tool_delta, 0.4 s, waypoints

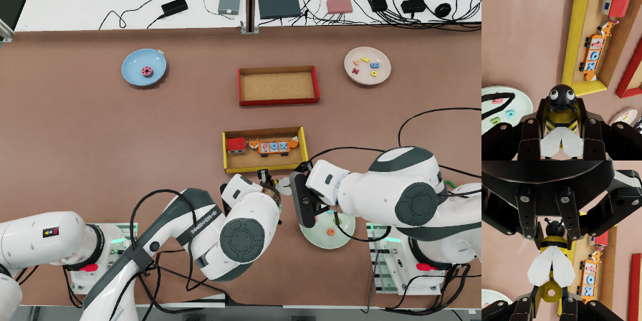R 137 697 168, -37 88 29, -20 -38 90, 28. L 74 706 161, 22 87 43, -18 -40 90, 35. Camera 938, -2 94 33, 100 2 0

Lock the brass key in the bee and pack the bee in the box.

R503497499500501500472 L498500499502499501527
